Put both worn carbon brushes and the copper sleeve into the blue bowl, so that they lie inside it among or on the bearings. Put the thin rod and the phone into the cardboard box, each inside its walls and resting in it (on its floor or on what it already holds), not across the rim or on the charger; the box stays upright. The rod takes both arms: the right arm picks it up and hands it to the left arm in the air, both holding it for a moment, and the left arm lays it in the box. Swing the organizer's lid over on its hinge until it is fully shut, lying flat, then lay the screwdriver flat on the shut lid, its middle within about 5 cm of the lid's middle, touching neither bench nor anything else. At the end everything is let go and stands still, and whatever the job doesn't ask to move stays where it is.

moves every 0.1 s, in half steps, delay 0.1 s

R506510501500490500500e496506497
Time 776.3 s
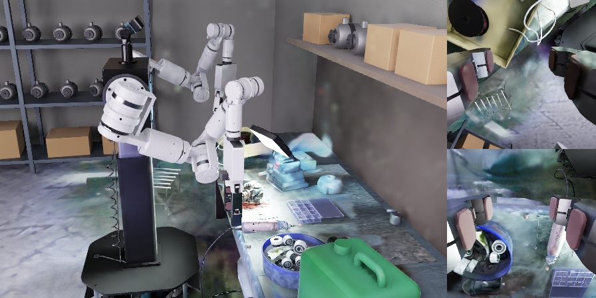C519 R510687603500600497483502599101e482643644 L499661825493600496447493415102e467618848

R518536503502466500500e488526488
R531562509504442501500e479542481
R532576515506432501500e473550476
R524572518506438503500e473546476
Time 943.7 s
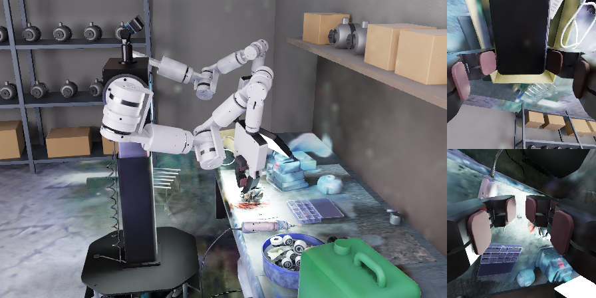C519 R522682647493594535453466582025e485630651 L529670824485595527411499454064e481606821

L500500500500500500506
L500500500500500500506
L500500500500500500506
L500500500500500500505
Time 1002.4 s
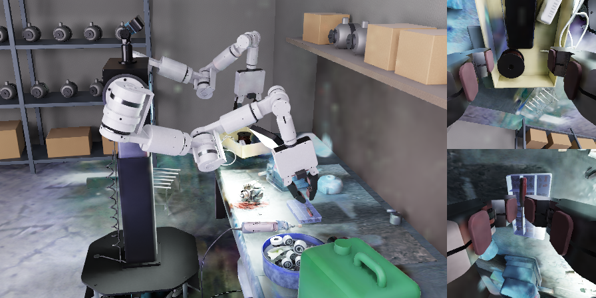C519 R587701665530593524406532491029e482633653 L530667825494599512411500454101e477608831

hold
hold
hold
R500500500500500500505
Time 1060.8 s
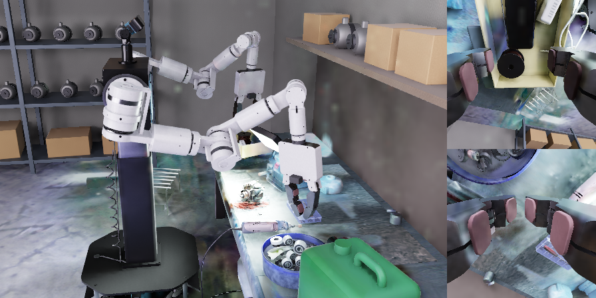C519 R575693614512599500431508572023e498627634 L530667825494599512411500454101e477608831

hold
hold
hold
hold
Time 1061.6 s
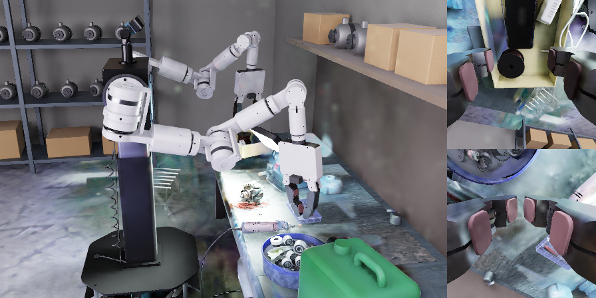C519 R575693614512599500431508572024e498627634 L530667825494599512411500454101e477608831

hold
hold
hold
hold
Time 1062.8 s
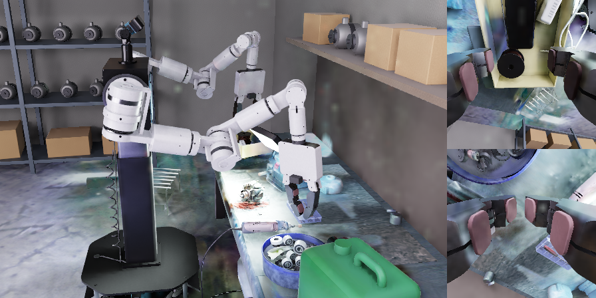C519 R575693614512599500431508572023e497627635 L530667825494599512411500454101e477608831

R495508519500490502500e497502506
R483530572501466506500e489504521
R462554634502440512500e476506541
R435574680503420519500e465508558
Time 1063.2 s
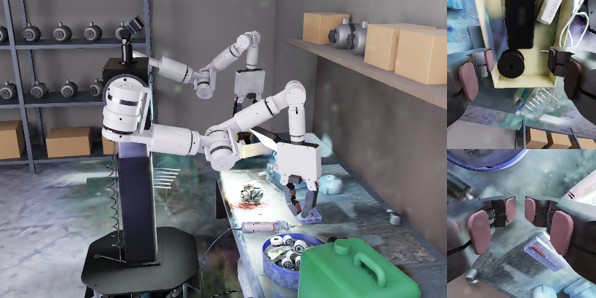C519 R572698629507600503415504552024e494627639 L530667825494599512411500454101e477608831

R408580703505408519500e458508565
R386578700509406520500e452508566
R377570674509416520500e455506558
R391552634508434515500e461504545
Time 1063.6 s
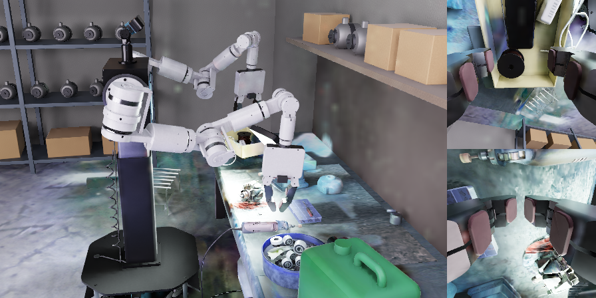C519 R550715669489599507401490487024e487629650 L530667825494599512411500454101e477608831

R428532578505460509500e474502528
R469512530501486504500e490500511
R493502505
hold
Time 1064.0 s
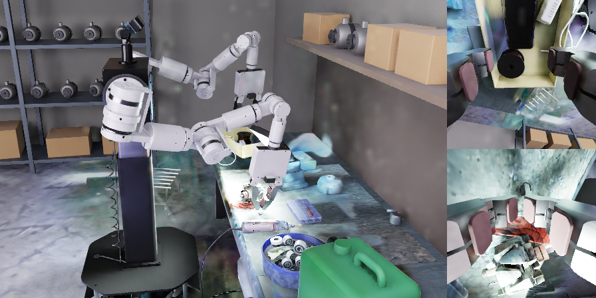C519 R540719679483598506406486469024e483629655 L530667825494599512411500454101e477608831

hold
hold
hold
hold
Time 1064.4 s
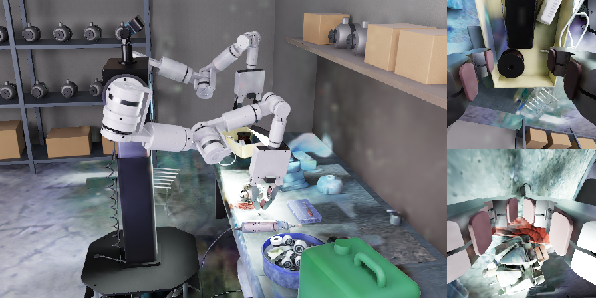C519 R540719679483598506406486469023e483629655 L530667825494599512411500454101e477608831

hold
hold
hold
hold
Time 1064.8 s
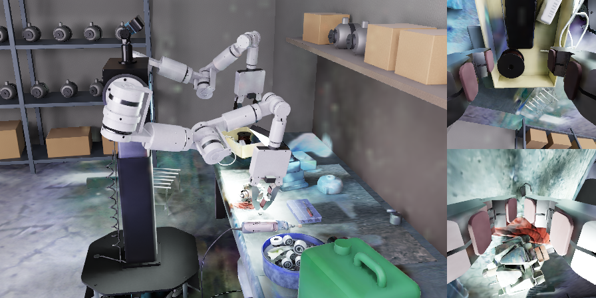C519 R540719679483598506406486469022e483629655 L530667825494599512411500454101e477608831

hold
hold
hold
hold
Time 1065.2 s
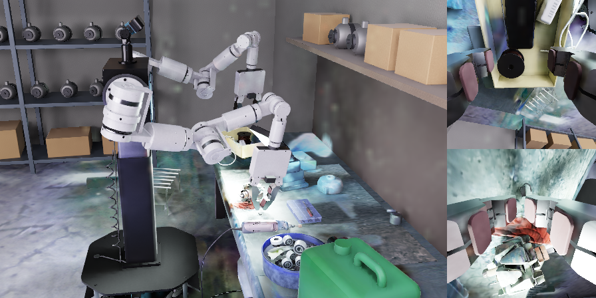C519 R540719679483598506406486469023e483629655 L530667825494599512411500454101e477608831

hold
hold
hold
hold
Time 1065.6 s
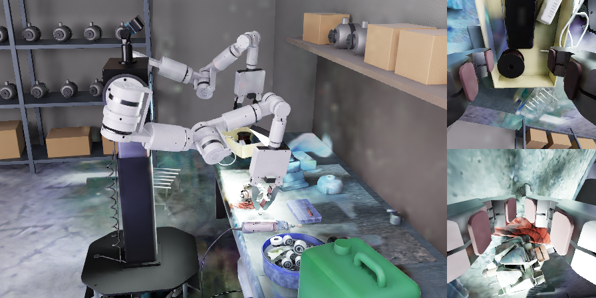C519 R540719679483598506406486469024e483629655 L530667825494599512411500454101e477608831

hold
hold
hold
hold
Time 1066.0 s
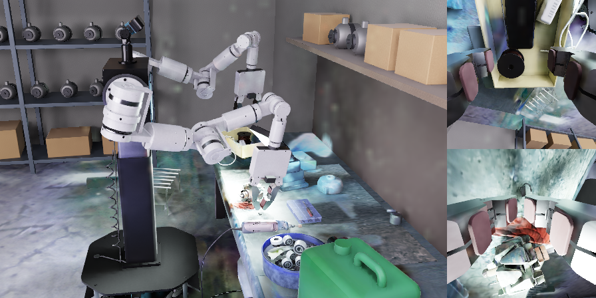C519 R540719679483598506406486469024e483629655 L530667825494599512411500454101e477608831

hold
hold
hold
hold
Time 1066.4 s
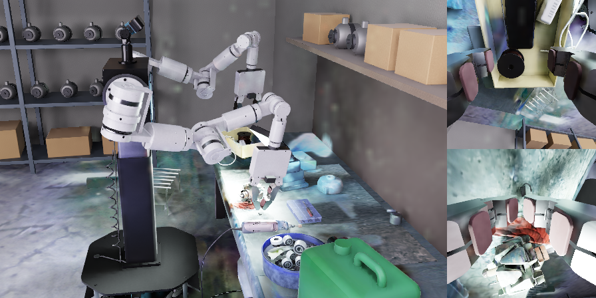C519 R540719679483598506406486469024e483629655 L530667825494599512411500454101e477608831

hold
hold
hold
hold
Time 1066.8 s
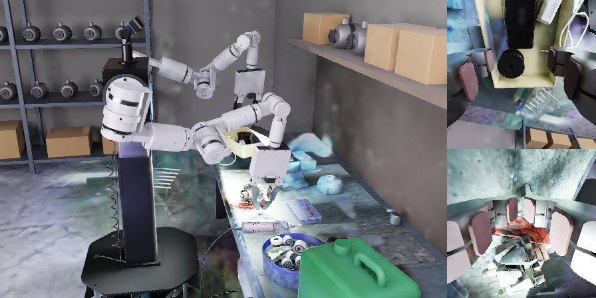C519 R540719679483598506406486469022e483629655 L530667825494599512411500454101e477608831

hold
hold
hold
hold
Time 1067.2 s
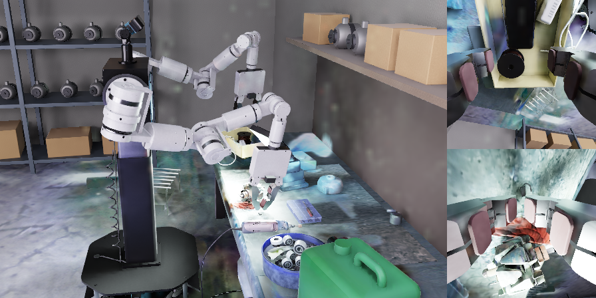C519 R540719679483598506406486469022e483629655 L530667825494599512411500454101e477608831

hold
hold
hold
hold
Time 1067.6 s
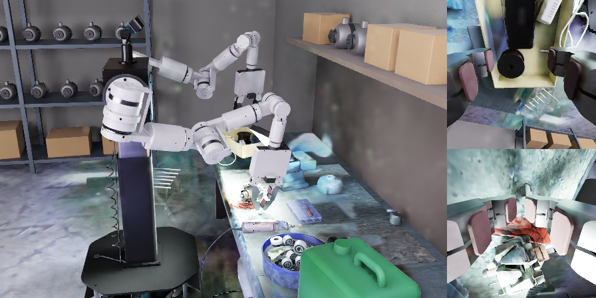C519 R540719679483598506406486469023e483629655 L530667825494599512411500454101e477608831

hold
hold
hold
hold
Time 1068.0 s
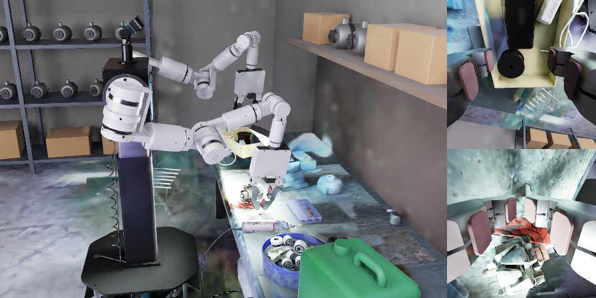C519 R540719679483598506406486469024e483629655 L530667825494599512411500454101e477608831

hold
hold
hold
hold
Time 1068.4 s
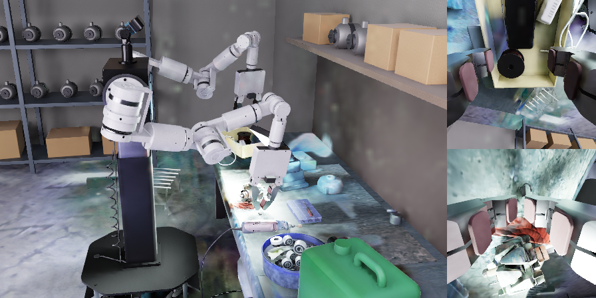C519 R540719679483598506406486469024e483629655 L530667825494599512411500454101e477608831

hold
hold
hold
hold
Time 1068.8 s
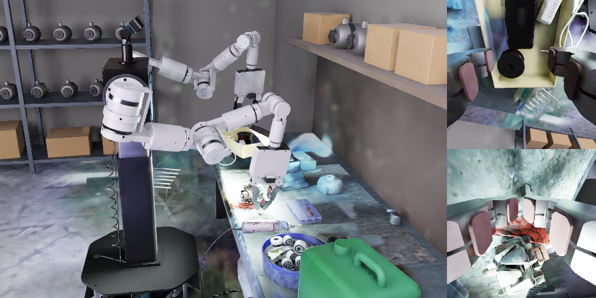C519 R540719679483598506406486469023e483629655 L530667825494599512411500454101e477608831

hold
R502502500502498500491
R502504500502498498491
R502504498500498498500
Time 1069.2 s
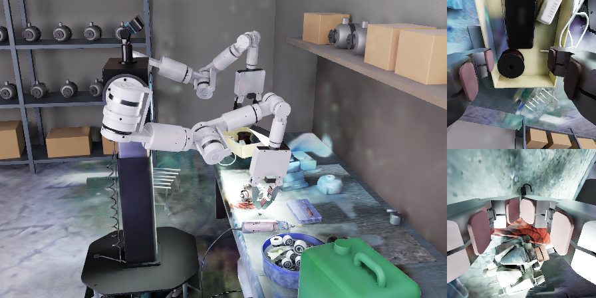C519 R541719679483598507406486469016e483630655 L530667825494599512411500454101e477608831

R500506500
R500504500500496500500
R502506500
R502506500500496498500
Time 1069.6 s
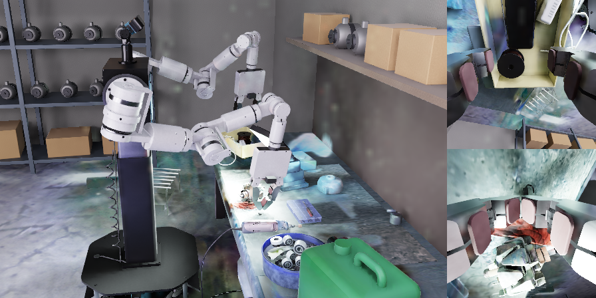C519 R541720679484598507406487467014e482630655 L530667825494599512411500454101e477608831

hold
R500504500
R502504500502498498500
R502506500502496498500
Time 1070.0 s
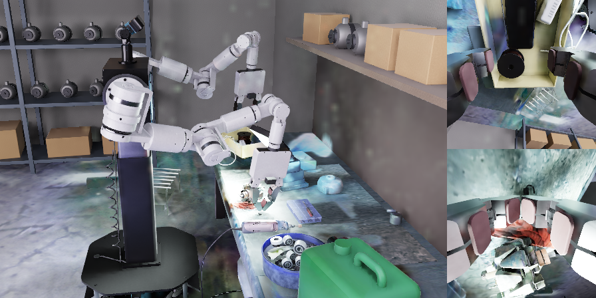C519 R541721679485599507407488466014e482631655 L530667825494599512411500454101e477608831

R500506500
R500504500500496500500
R500504498
R500504498
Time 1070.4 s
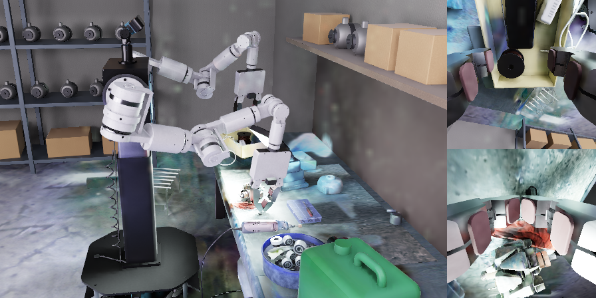C519 R542721679485599507407489464014e481632655 L530667825494599512411500454101e477608831

R500504500
R500504502
R500504502
hold
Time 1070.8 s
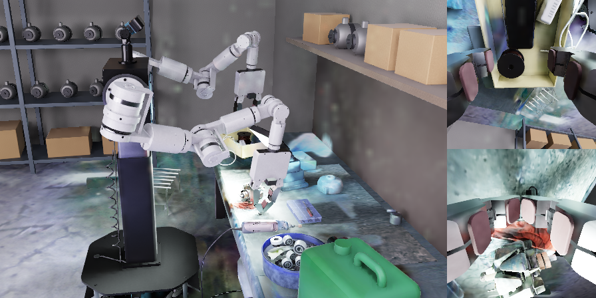C519 R542722679486599507408489464014e481632655 L530667825494599512411500454101e477608831

R500504500
R502504500
R500504500
hold
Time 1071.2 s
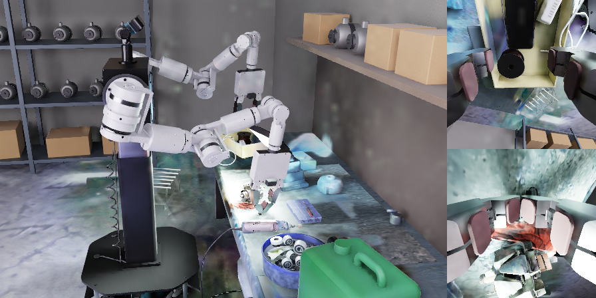C519 R542723679485599507408489464014e481632655 L530667825494599512411500454101e477608831

R500504500
R500504500
R500500500
hold
hold
R500498500
R500494500
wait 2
R500502500
R501504490499500496500
R505502482499500492500
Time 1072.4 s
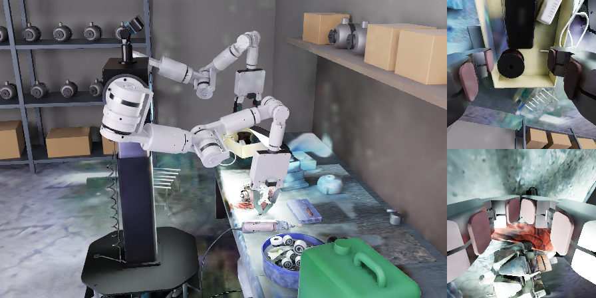C519 R542723678487599506407490463014e480634655 L530667825494599512411500454101e477608831

R503504482497500490500
R503504482497500490500
R504502486499500494500
R502502488497500495500
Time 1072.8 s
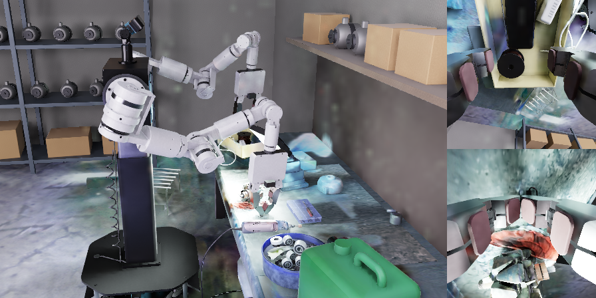C519 R543723675494600506407496463014e476640655 L530667825494599512411500454101e477608831

R504500486497500493500
R502502488497500493500
R500504488497500495500
R502502488497500495500
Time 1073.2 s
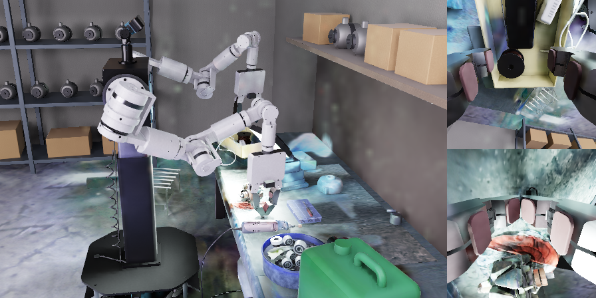C519 R544723673498600503407499463014e473643655 L530667825494599512411500454101e477608831

R501502490
R501502490498500498500
R501500490
R501500492
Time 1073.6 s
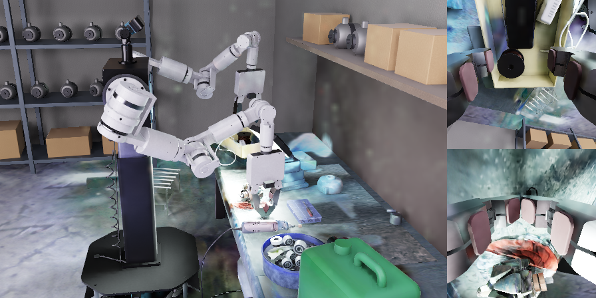C519 R544723671500600502407500463014e472645654 L530667825494599512411500454101e477608831

R503500492498500500500
R501502492
R501502494
R503500494
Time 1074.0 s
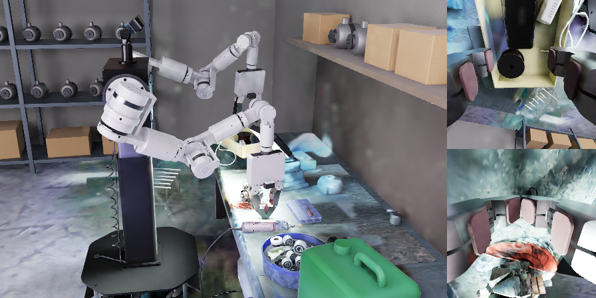C519 R545723669500600501407500463014e472645654 L530667825494599512411500454101e477608831

R501500496498500498500
R501500496
R501502496
R501500496
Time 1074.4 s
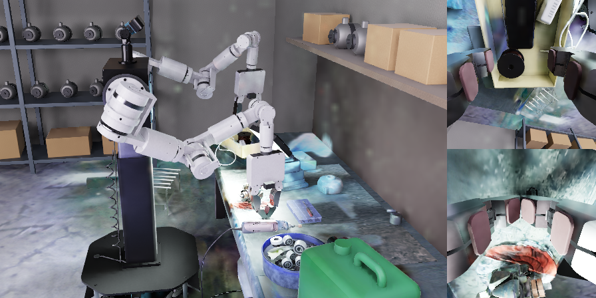C519 R545723668501600500407501464014e472646654 L530667825494599512411500454101e477608831

R501500494
R501502496
R501502496
R501500494
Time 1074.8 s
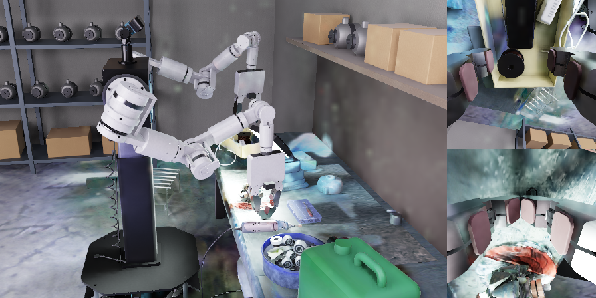C519 R545723667501600500407501463014e472646654 L530667825494599512411500454101e477608831

R501500494e497494508
R501500496e497494508
hold
R500502500
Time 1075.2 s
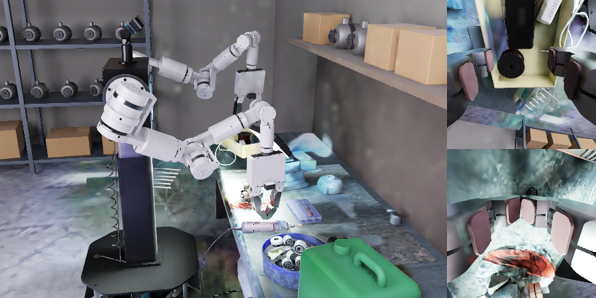C519 R545723665501600499407501464014e472646654 L530667825494599512411500454101e477608831

R500504500
R500504500
R500500500
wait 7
R498494498
R496486497
R496490499
R496496499
R496498497
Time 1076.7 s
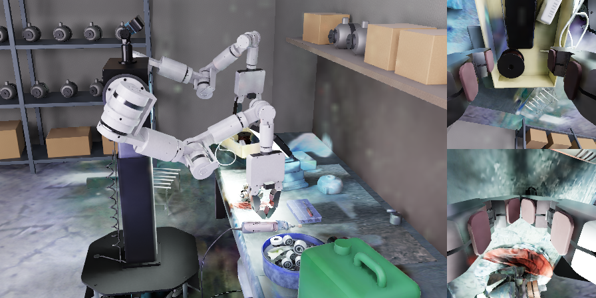C519 R544722665501600499407500464014e471646654 L530667825494599512411500454101e477608831

R496498497
R496498497
R496500499
R496500497
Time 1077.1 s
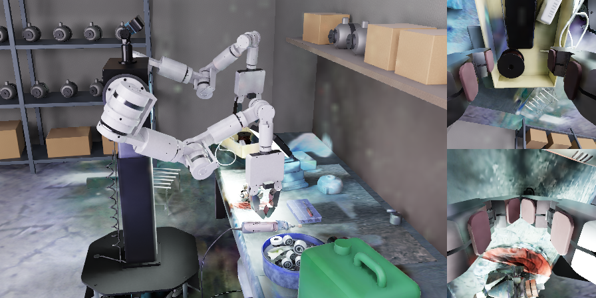C519 R544722664501600499407500464014e471646654 L530667825494599512411500454101e477608831

R496498497
R496498497
R494500497
hold
